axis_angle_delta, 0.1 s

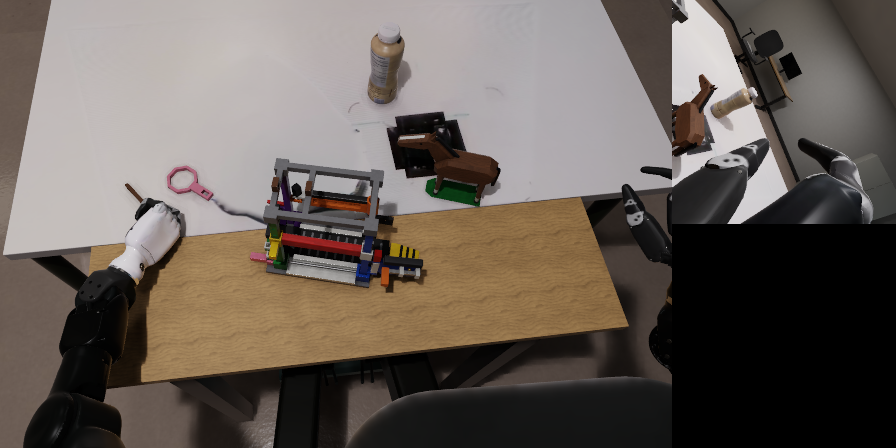R 427 -341 316, 85 52 -1, 25 -38 89, 23, tips -1 93 171, -1 138 178, -14 100 120, -32 100 120, -50 102 118. L 596 376 8, 80 35 -49, 46 -88 12, 32, tips -1 98 165, -5 145 174, 7 102 116, 26 106 115, 44 111 111. Camera 117 64 872, 44 -3 -90, -8 -100 0

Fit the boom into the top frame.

right position: 0.0 0.0 0.0; gripper: 2.9; ring: 0.0 0.0 0.0
left position: -0.1 -0.1 -0.4; rotation: -0.08 0.99 -0.15 0.4; gripper: 3.0; thumb: 0.0 0.0 0.0; index: 0.0 0.0 0.0
